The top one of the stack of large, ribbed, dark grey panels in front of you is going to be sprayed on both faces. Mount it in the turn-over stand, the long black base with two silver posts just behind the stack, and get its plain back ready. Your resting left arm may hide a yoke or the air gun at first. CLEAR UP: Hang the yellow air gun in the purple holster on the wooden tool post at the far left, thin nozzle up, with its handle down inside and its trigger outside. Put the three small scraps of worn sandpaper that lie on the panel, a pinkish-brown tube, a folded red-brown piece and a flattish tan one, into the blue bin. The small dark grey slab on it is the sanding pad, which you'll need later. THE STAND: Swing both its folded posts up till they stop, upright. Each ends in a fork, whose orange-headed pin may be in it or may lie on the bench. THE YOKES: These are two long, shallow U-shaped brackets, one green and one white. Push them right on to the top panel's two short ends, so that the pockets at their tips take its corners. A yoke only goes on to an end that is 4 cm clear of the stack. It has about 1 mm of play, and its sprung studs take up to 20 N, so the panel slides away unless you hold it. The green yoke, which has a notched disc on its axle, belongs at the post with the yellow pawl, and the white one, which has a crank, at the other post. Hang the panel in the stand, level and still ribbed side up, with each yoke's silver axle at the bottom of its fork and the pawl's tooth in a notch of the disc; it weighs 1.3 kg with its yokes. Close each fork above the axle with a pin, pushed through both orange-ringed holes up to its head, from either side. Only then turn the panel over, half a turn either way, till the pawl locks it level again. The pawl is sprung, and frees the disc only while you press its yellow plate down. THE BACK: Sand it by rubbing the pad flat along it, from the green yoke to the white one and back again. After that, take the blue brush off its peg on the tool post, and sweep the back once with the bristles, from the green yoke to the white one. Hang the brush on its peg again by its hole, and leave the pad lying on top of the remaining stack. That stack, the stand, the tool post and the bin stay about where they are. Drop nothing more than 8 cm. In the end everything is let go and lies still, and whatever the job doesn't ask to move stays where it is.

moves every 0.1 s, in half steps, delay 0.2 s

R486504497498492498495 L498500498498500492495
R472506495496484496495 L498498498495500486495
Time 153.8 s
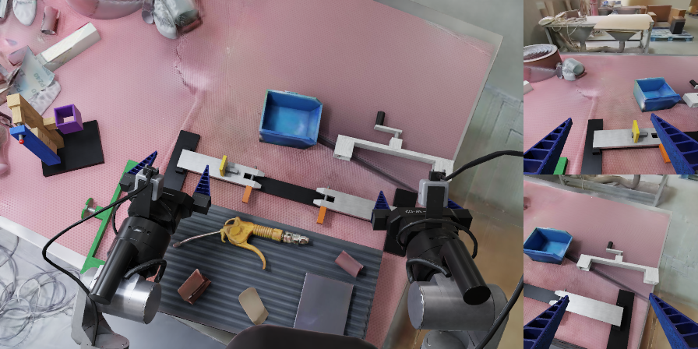C572 R571727316500559581600500500104e567722211 L463727333527526593596500472103e430721205

R462508494494480492490e552490501 L494498496495502480488e454488502
R456508494494478492493e564486505 L494498494493502474491e442484503
R444512493492470490487 L494504492491502472484
R437514491490466490489 L492500494490502468488
R435514491489466488484e542482530 L488500495490502466482
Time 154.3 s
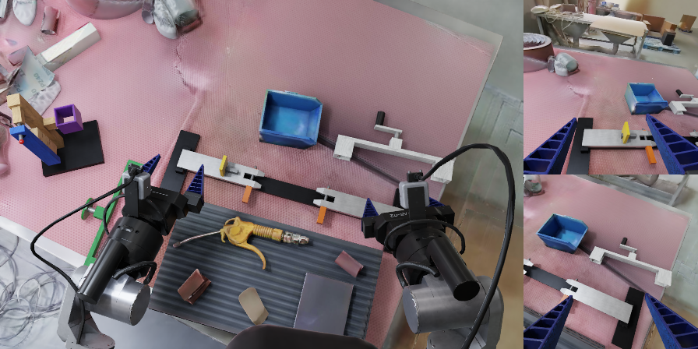C572 R558730314487565575597494523087e576720213 L463726331536524590592474471082e421718206

R435514491489466488489e544480534 L488500493490502466488
R435514489489464488485 L488502493488502467483
R435514491490466490490 L488500495488500467488
R435514491490466490485 L488500495490500466484
R435514491489464488490e519476551 L490500492490502466490e444464505
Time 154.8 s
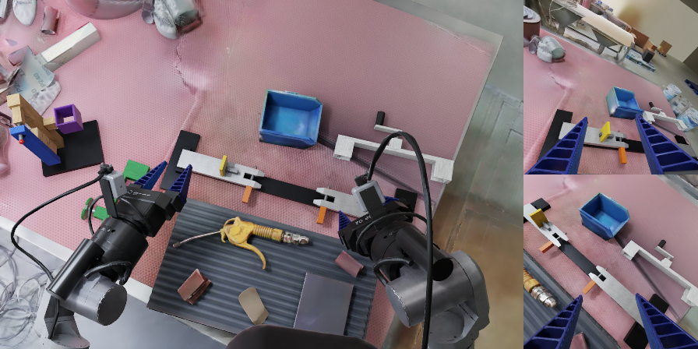C572 R541734311471574561584489553063e582716223 L461724330545519587578443473055e410712206

R437514491489466488486e521472555 L492504492488502467494e436456509
R439514491489466488490 L492504492488502467500
R435514489489466488492 L492506490488504467500
R435514491490466490500 L492508490488504469500
R433514489490464490500e497464562 L492502490488502461500
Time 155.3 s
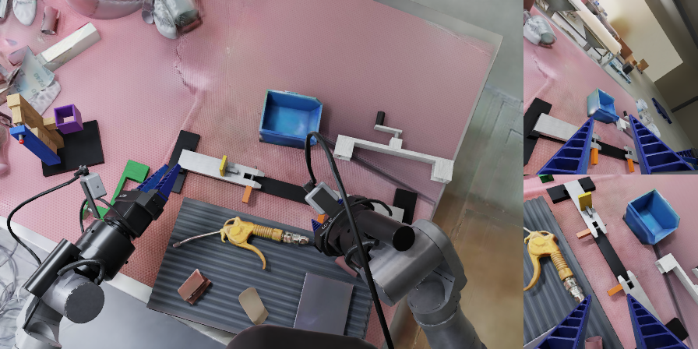C572 R526738308463582544565488575045e583711235 L459724328551513585559423476047e401706207

R435514491489466488500e499458564 L486496495490500460500
R466508498496480492500 L488500499493498480500
R468508496496482494500 L492500502
R462510492494480494500
R458508494494480494500e490466543
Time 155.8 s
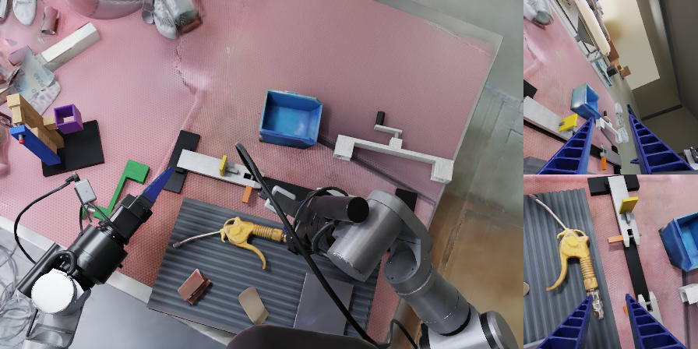C572 R513741306461587528543490590044e580704247 L457724327554507584539409482047e407710204

R478504497496488496500e508466532
R488504501498490496500
R482506497496490496500
R478504497496490496500
R482502497498490498500e499476522
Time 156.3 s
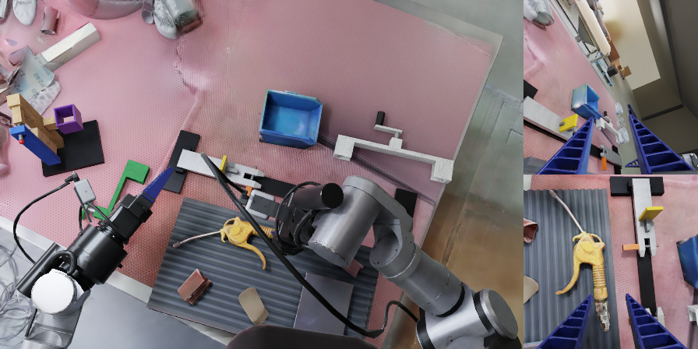C572 R506742305461590520531493595044e578699254 L457724327554507584539409482047e406709204

R486502497498492498500e505474520
R494504500498496496500
R490502500498496498500
R488502499498494498500
R488502499498494498500
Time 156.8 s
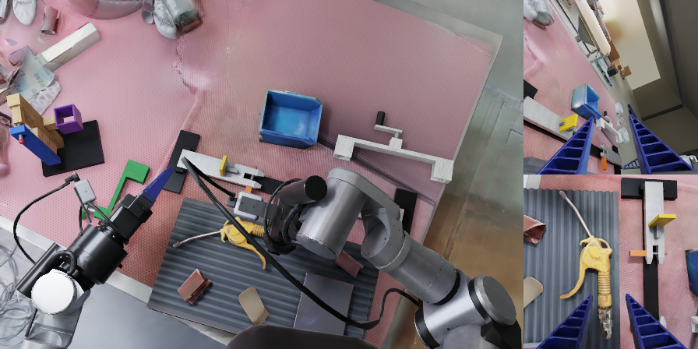C572 R503743304461591515525495597044e577695258 L457724327554507584539409482047e406709204

R492502498e505482512
R496500498e510484508
R504500502
hold
hold
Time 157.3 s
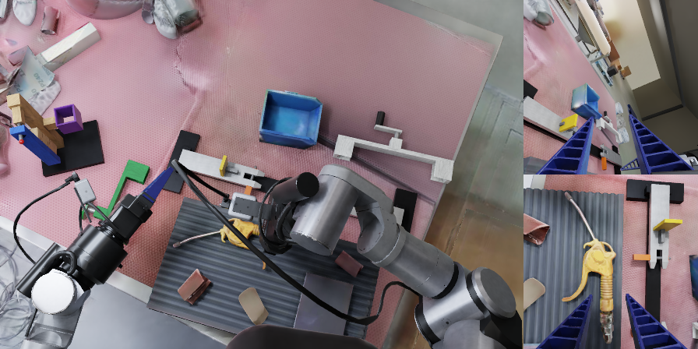C572 R501743304462591513522495597044e576693259 L457724327554507584539409482047e406709204

R500510500
R500522500500498500500
R502542496
R502550496500498500500
R500546494
R498530496
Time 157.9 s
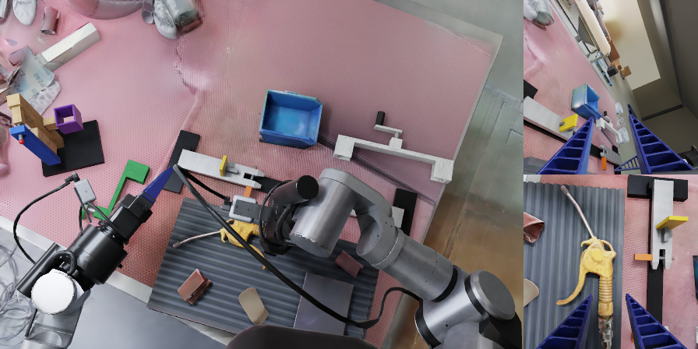C572 R501750304461591513521494598044e577695258 L457724327554507584539409482047e406709204

R498524496
R498522498
R500522496
R498518496
R498516498
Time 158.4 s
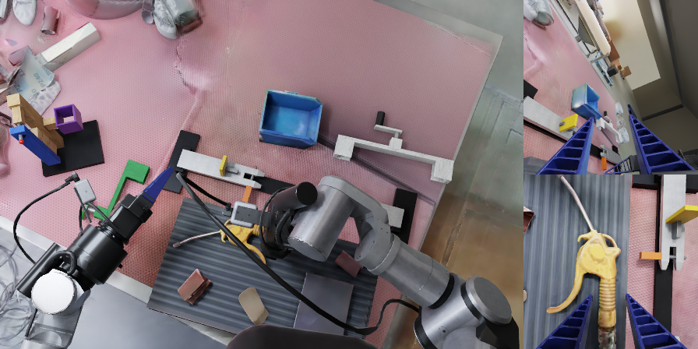C572 R501756304461591513521495598044e577698256 L457724327554507584539409482047e406709204

R498514498
R500514498
R498514498
R498512498
R498508496500498500460
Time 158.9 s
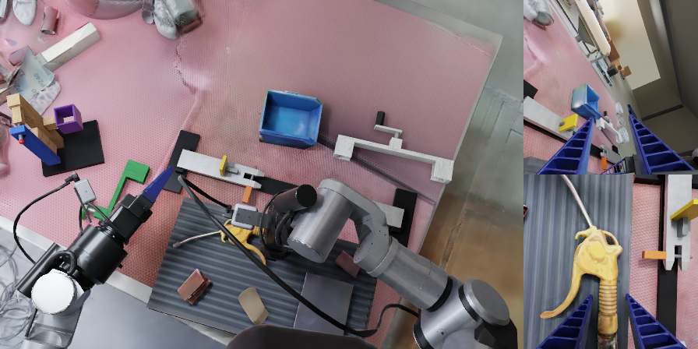C572 R501759304461591513521495598044e576699255 L457724327554507584539409482047e406709204

R500504498500498500460
R500502498500498500471
R500502498500500500478
R500502498498500500478
R500502498498500500478
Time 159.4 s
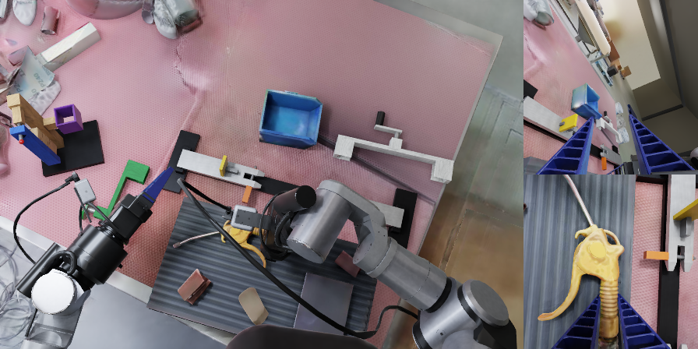C572 R501760303461591513520494598023e576699255 L457724327554507584539409482047e406709204

hold
hold
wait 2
R500486498
R500470498
R499454528504502504490
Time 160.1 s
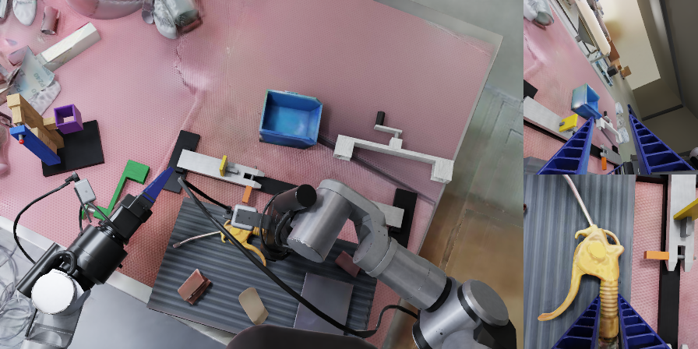C572 R502759302462592512520496598023e576698256 L457724327554507584539409482047e406709204

R503450554504504508490
R505460552504504508490
R505476558504506508490
R505486568504506508490
R506486576504506510490
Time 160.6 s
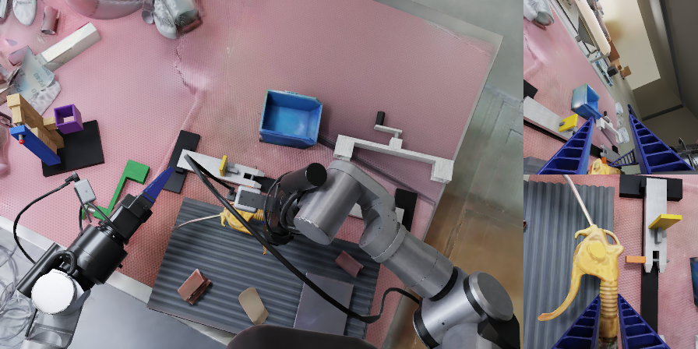C572 R502751312458589515522495597023e576694259 L457724327554507584539409482047e406709204

R502488550502504508490
R500484550502508510490 L506502498
R495478562505508516490 L512504497
R497476570507510516490 L516504495
R488466551509514522490 L534506490
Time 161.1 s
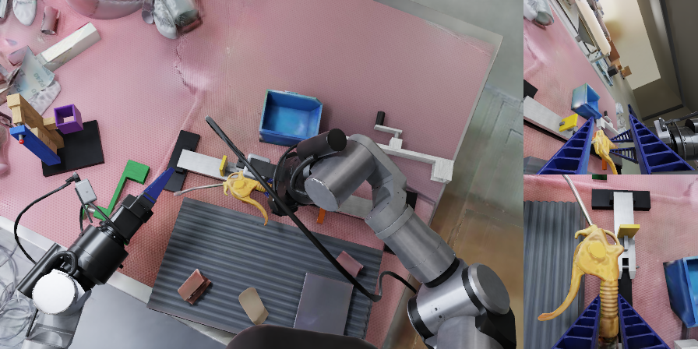C572 R503747328450585520528494596023e574692261 L459724326554507584539410482047e407709204

R479456531509516526490 L547508486
R485468517507512520490 L541506486
R490476510505508514490 L531506488e516510493
R490480506505506512490 L528506491e518510493
R492480506505506512490 L526504491
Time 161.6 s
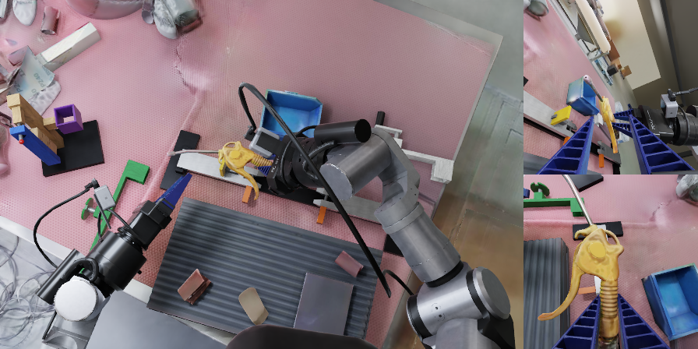C572 R499740336439573531540495592023e574694260 L468726323554507584539410482047e408710203

R494484506504506510490 L520504493
R496486506504504506490 L518504495
R496488504502504506490 L514502495
R498488504502504506490 L512500495
R498490504 L512500497
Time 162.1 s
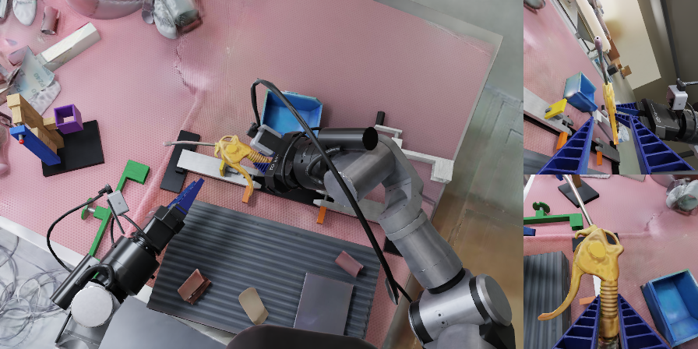C572 R498737337436569534543495590023e575695258 L472727322554507584539410482047e410711202

R498490506504502504490 L512502497
R496490506504504506490e496510492 L512502497
R498492502 L508500498
R496494500 L504498500
R498494502
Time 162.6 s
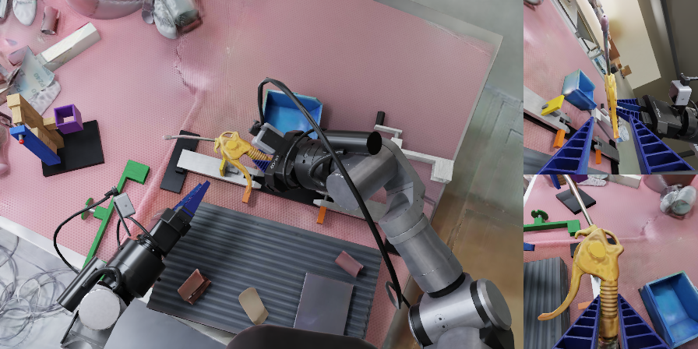C572 R498736337435566537546495589023e575697257 L474728321554507584539410482047e410711203

R498496502
R498496502
R498496502
R498496502
R498496502
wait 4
L504500510498500498500e491500516
L511500519e464488542
L519498529496502498500
L517504529492500498500
L522506539490498502500e620572488
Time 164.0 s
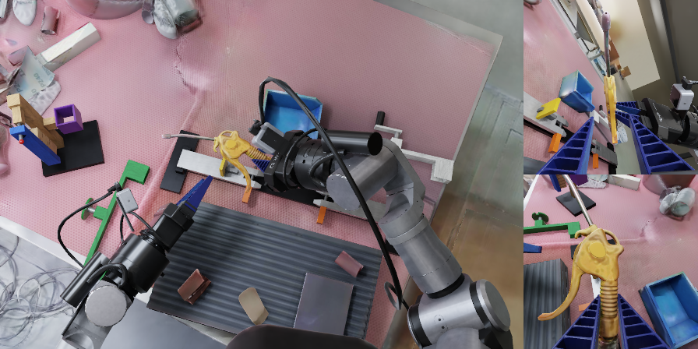C572 R497735337434566537546495589023e575697257 L476727325554507584536408484047e406710209

L521508525492502502500e673610430
L530496537496502496500e697628424
L528490549498500494500e695622442
L530490551e690614453
L522492537e676602447
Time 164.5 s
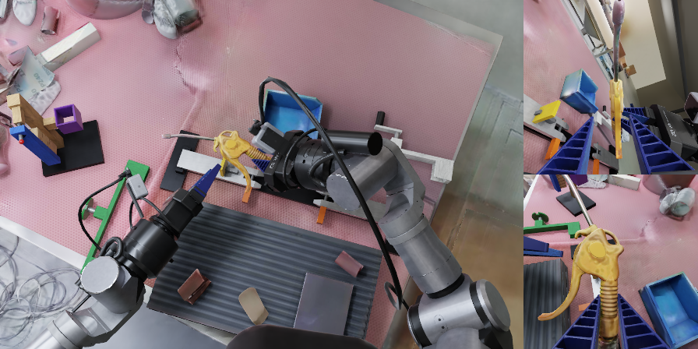C572 R497735337434566537546495589023e575697257 L480729331553513584538408490047e400707222

L509498526e661590438
L507506520e657586436
L509504516e655584434
L507504514e651582433
L507504514e649582433
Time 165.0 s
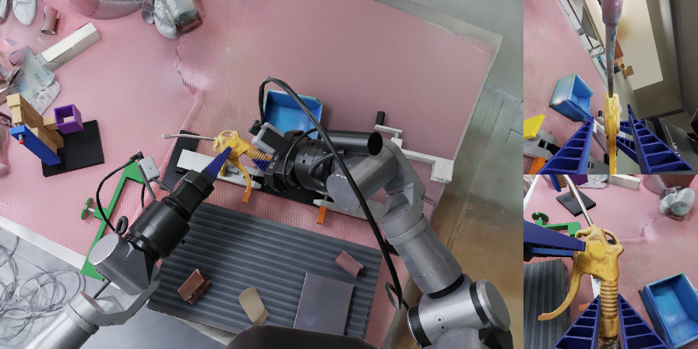C572 R497735337434566537546495589023e575697257 L485728338553511584536407490047e405711228

L507506512e647582433
L507506512e645580433
L504504510e641578429
L500502504500500500460e639576425
L498504500498500500460e636576421
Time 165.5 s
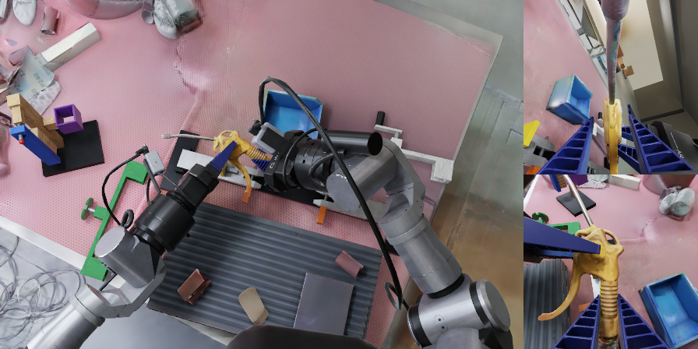C572 R497735337434566537546495589023e575697257 L487729341553511584536407490047e406711231

L498502500498500500468e636576421
L498502500500500502478e636576421
L498502500500500502478e638578419
L498502500500500500478e638578419
Le638578419
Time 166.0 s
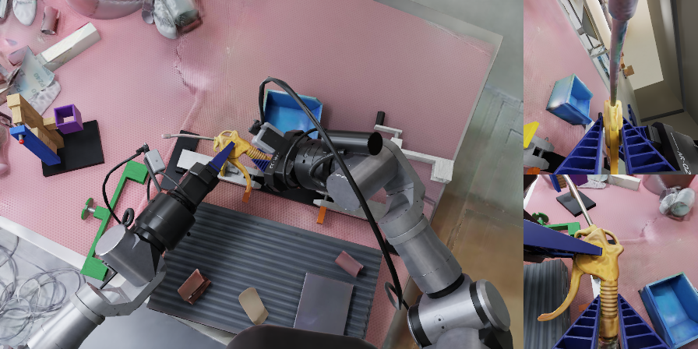C572 R497735337434566537546495589023e575697257 L487729341553512584536407490023e406711231

Le638578419
Le638578419
Le638578419
R500500498500500500518
R500500498500500500518
R500500500500500500515
R502504500
R502504500
R502504500
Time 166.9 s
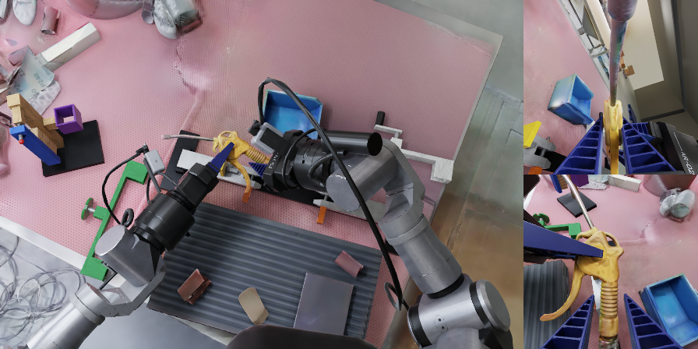C572 R497734337434565538546495589040e576697256 L486729341553512584536407490023e406711231

R502504500
R512496495
R520486491
R537472482
R547462472498500498500
R541468478
R543484470496504492500 L494498498504500502490
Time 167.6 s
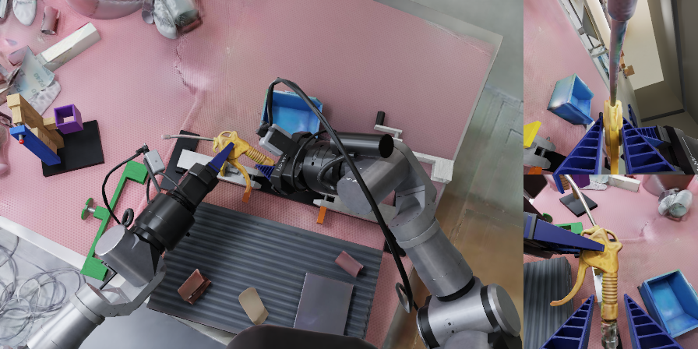C572 R503729333434566537545496589040e580696255 L486729341553512584536407490023e406711231

R552500453489506485500 L488496497506500506490e490492496
R548502456489506485500 L486500497506500506490e488492497
R544510456489506485508 L478496491514502509490
R548518452487508481508 L465496488519502511490
R542520456487506483500 L460500492517500511490
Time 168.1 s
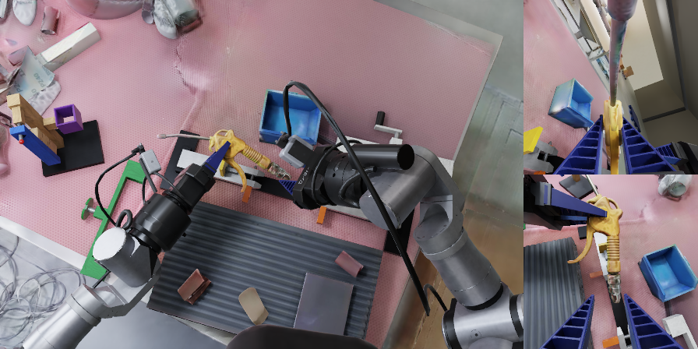C572 R514728323444575534549498587043e588694252 L484727340554507584540410482023e406711229

R542518454487506483500 L458498492519500511490
R548522448485508481500 L453496490523500513490
R540518456489506483500 L456498492519500513490
R542518456489506481507 L455498490519500513490e542524460
R548520450485508479507 L453494488523502513490e558532459
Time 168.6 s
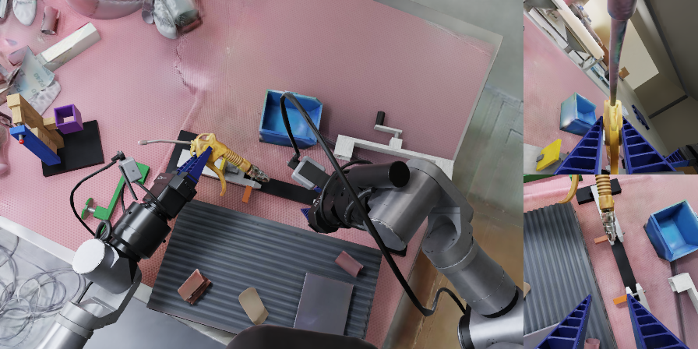C572 R525733311459587527555500584047e593691250 L473725338555497584549420466023e409714220

R542518456487506483500 L451500490519500511490
R540516456489506483500e528468501 L448500495519498513490
R546518450487508481500e532460500 L451494490521500515490
R544516458487504481500 L456496492519500511490e548520496
R542518456487504483500 L450492496517498513490e550520502
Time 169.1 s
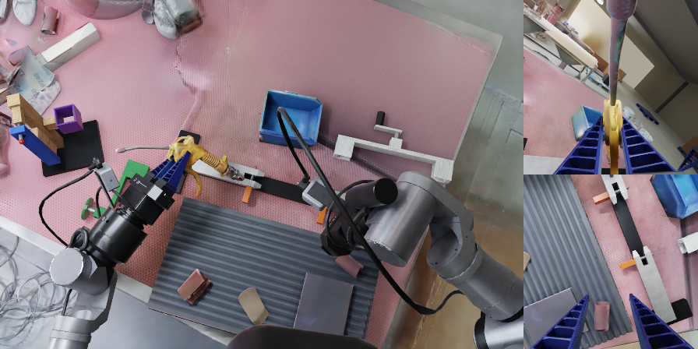C572 R536738298476595518561501579053e597688250 L463722335557487581557436449023e418718214

R546520452487508481500 L438484501517494517490
R542520454487508483500e520466501 L438482501515494517490
R527540471491504488500e520470499 L442476509505490516490
R519558489498502492500 L439470519497484516490
R513564487496502494500 L445466517497486518490
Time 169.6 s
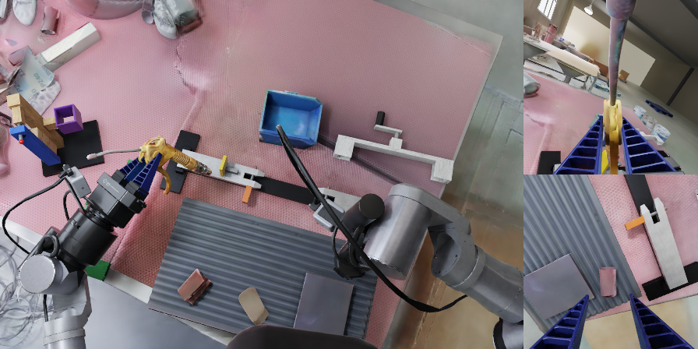C572 R545746288490599508565500576053e601683249 L447717336555487582569452446023e423720214

R508538490 L451468522489482519490
R502512494e508482504 L451464530481476517490e430466491
Re510472508 L481474515488488511490
R508498502 L483478515490490508490
L483492513488490507490
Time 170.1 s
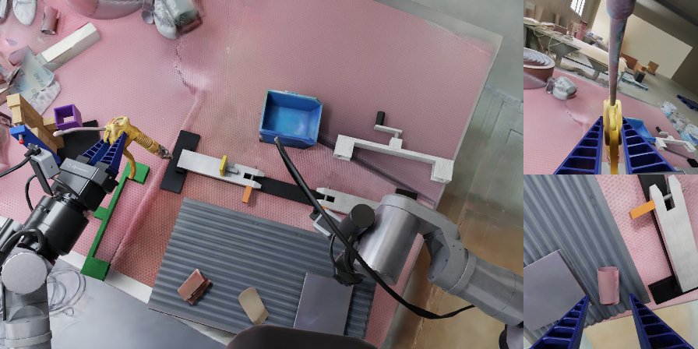C572 R546753286492599506565500576053e602683249 L436709341543501590581457461023e412715213

L479474517490486510490
L483488513490488506490
Re506482504 L473472521492484510490
Re506480506 L453478530487474515490
L450464534493470518490
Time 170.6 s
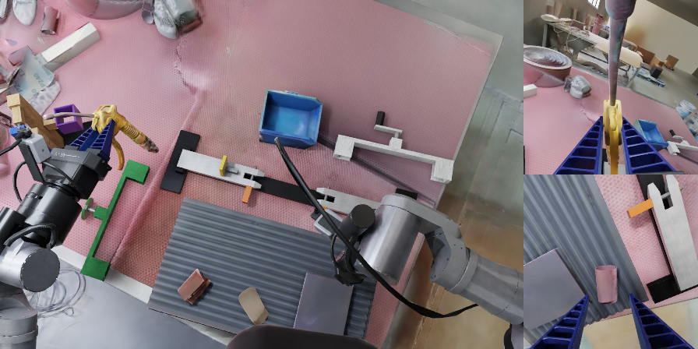C572 R546753286492599506565500576053e602680249 L430707346530516594589459479023e408712218

L450472532493470518490
L450476532497470520490
L450478532501470520490
L455488528501470520490
L455494528503470520490
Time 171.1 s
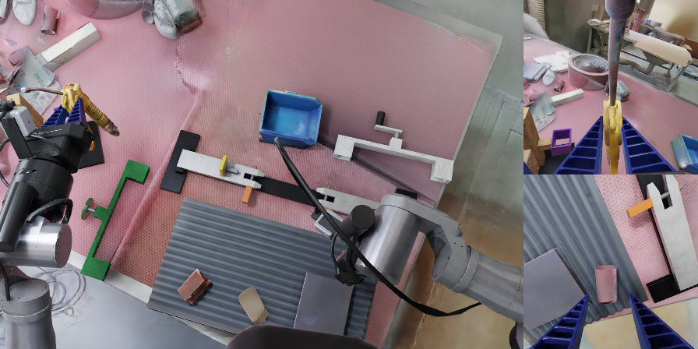C572 R547752287492600507565500576053e603678250 L415700354498523597597476508023e414716230

Re504486504 L479500517502484510490
Re504486504 L481500515500488510490
L467498518501482514490
L473500519503482512490
L488502511502492506490
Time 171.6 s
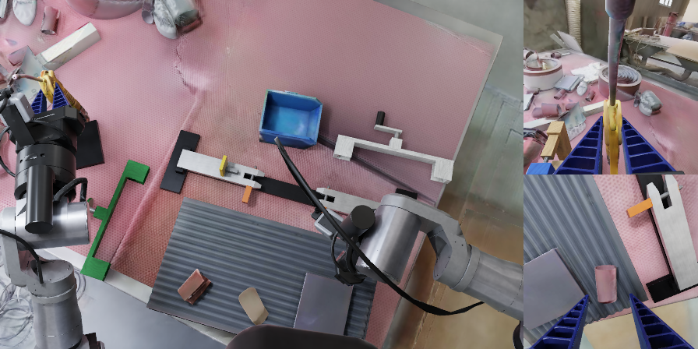C572 R547752286492600507565500576053e603677251 L405699359475519595596490527023e421718237

L492502508500494506490e494496506
L484500509500490508490e492494508
L487500511500492508490
L490500508500494506490
L490500506500494504490
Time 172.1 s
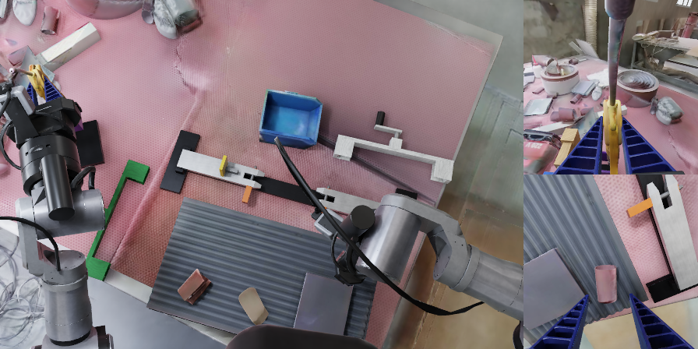C572 R547752286492600507565500576053e603677251 L401699361466516592593496535023e424718240

L492502506500494504490
L492502506500494504490
L494502508500496504490e492496504
L496500506502496504490e486494503
hold
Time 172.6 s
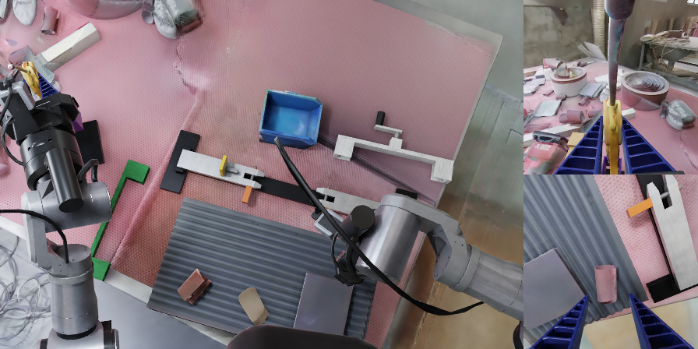C572 R547752286492600507565500576053e603677251 L398698363460515591591498541023e425718242

L500504502
hold
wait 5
R500508500 L500504500
R500518500500496500500 L502508500
R502536498 L502520500
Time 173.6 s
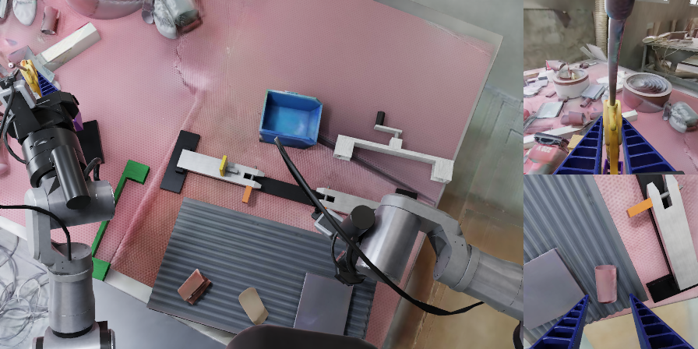C572 R547753287492599507565500576053e603677250 L398698363459513590591500542023e424718242

R500550496 L502530502
R500534494498502500460 L502542500
R500512496498500500460 L502546500
R500502500500500500461 L500556500e497504482
R500502500500500500472 L500562500e495504482
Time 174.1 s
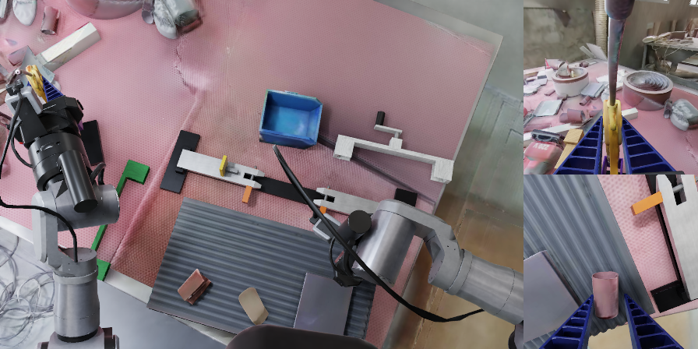C572 R547760286492600506564500577029e603680250 L398707363459513590591499542023e426719239

R500502500500500500472 L500568498
R500502500500500500472 L502570498
L502566498
L498556498
L498544498e494500496
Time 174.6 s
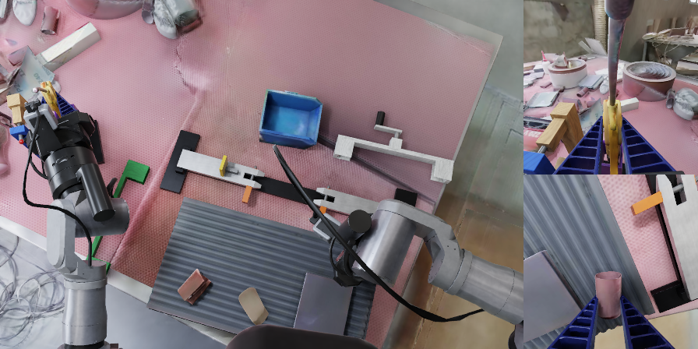C572 R547760286492600506564500577029e603680250 L398723363459513590591500541023e427721235

L498526498e482496499
L500522500
L500522500
L500524500
L498518500e490496502
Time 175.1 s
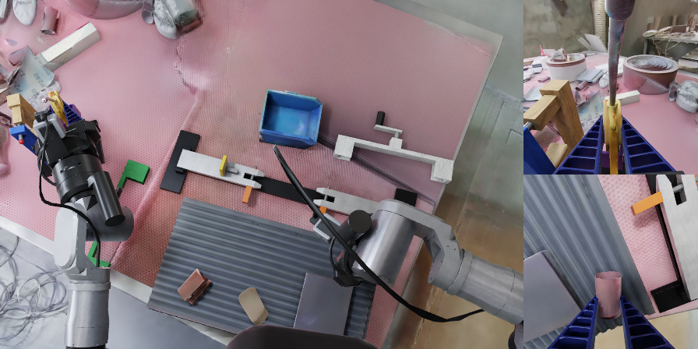C572 R547760286492599506564500577029e603680250 L398730363459513590591500541023e427721234

L498514500e484496503
L500512500
L500516498
L500512500
L498514498
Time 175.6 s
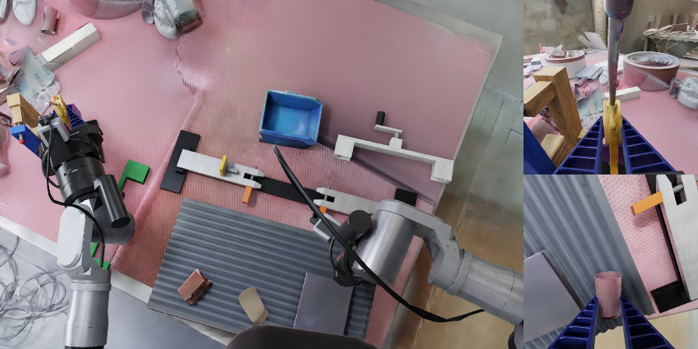C572 R547760286492599506564500577029e603680250 L398733363459513590591500541023e426721234

L498506498e484494503
L498502500500498500515e482494503
L500500500498500502515
L502502500498500500512
hold
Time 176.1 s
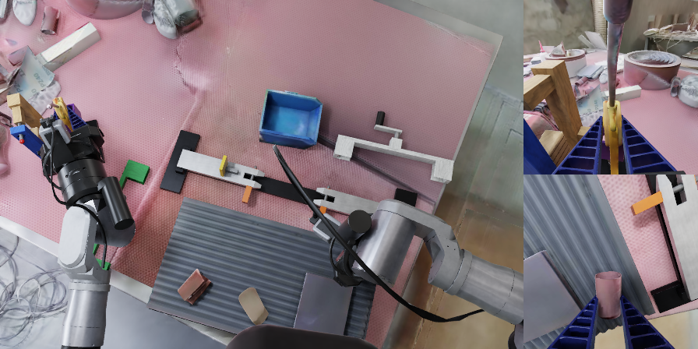C572 R547760286492599506564500577029e603680250 L398734363459514590591500542035e425720234

hold
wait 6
R502488504 L507498488
R502474508 L513496473
R507450516 L520496453
R507434522502500502490 L525492441
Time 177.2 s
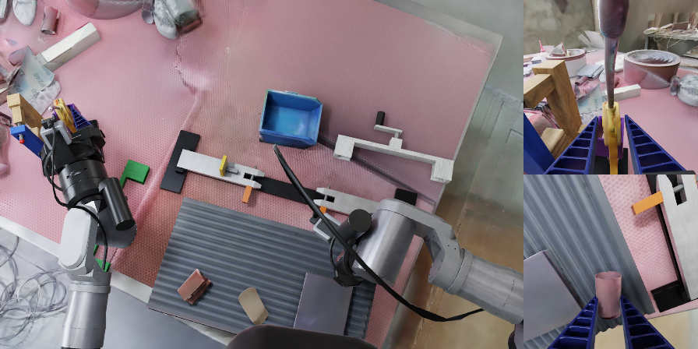C572 R547758287492600506564500577029e603679250 L399734361459514590591500542036e425720231

R507436524 L525492443
R498452538508506504490 L525490443498502500500e478494449
R491464555512512505490 L527490437494504498500e465488446
R487466563512514507490 L531490436492506498500
R490478539508508504490 L518494461
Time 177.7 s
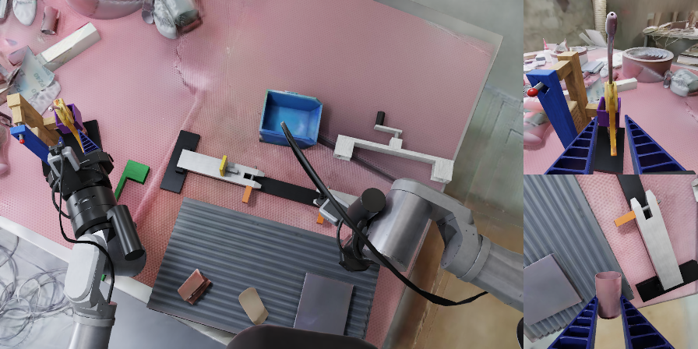C572 R548745295490599511568499574029e603674252 L406732345460517590591500541036e423720219

R488490541510510506490 L513496469490506500500
R481498557514514509490 L516498461482510499500
R479498563514514509490 L518494457482512499500e443468479
R479500561514516509490 L514496463480512499500e441466487
R477498567516518509490 L512498467478514499500
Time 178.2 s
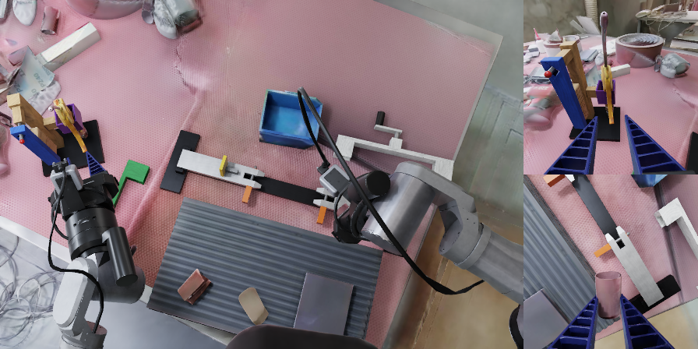C572 R544743309486596523575495566029e601674254 L411731335467528590594503534036e415716211

R479498563514516509490 L509494474482512499500
R479498563514514509490 L507494474482512499500
R477496567516516509490 L509496474480512499500
R477496563514516509490 L505494476482510499500
R477496563514516509490 L505494476482512499500
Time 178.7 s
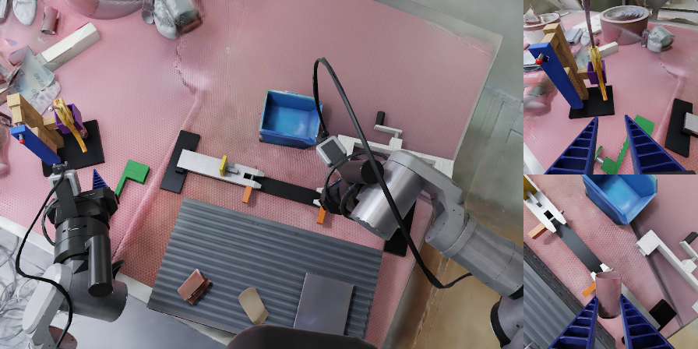C572 R538743326483590540585493552029e596678257 L415732327478547586598507521036e402707210

R479496567516516509490e470524509 L505496474480512499500
R479496563514514509490e470524507 L505496476480510499500
R479500561515516511490 L505494478480512499500
R479500565517518511490 L507494478480512499500
R479502559514516509490 L503494478482510501500e479472513
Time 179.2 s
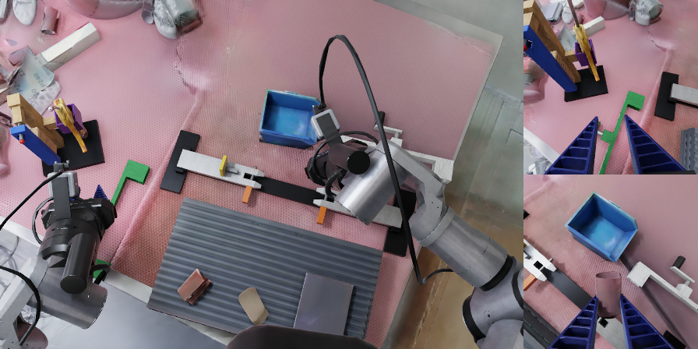C572 R533742344482581555592494539029e588683260 L418733320489564576599507508036e392698213

R481502561512516509490 L505494478482512499500
R479500567514516509490 L507494478482512499500
R479498565514516509490 L503496480482510501500
R483520555512512507490 L505496478482512499500
R486538551510510506490 L503496478482512499500
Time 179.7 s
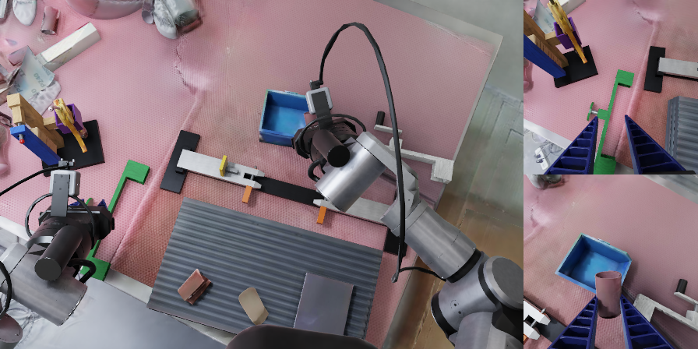C572 R527743360485572568597498524029e578687263 L421733312498577564600506496036e386690217

R490546543506510504490 L501498480482508499500
R495528526502506502490 L500496492490504498500
R499522514 L498496496492504500500
R499528512 L500498490490506500500
R496530510 L500498492492504500500
